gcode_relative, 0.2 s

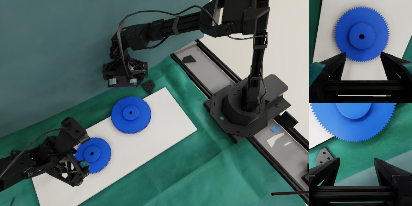R 281 -155 78, -11 8 -99, 45 89 2, 56. L 118 92 81, 11 -34 -93, -95 -30 0, 56. Camera -116 -33 699, 40 -24 -88, -52 -86 0

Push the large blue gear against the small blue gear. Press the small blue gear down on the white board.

T1 G91 G1 X-0.6 Y-0.1 Z-0.4
